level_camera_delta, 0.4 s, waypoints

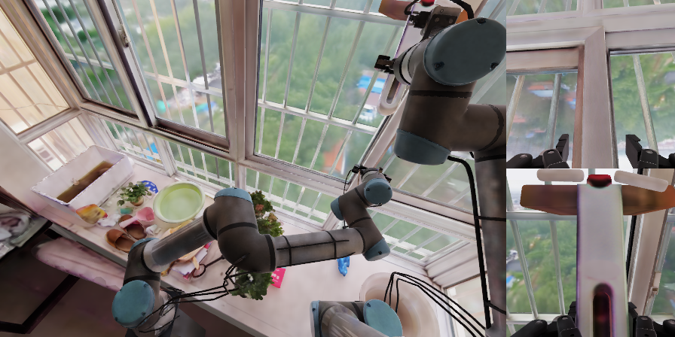R 379 218 546, 36 42 84, 92 0 -39, 51. L 523 667 615, 41 50 77, -88 0 47, 64. Camera 1431, 2 74 67, 100 -3 0

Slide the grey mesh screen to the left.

R500500500500500500460 L511500529500500500499
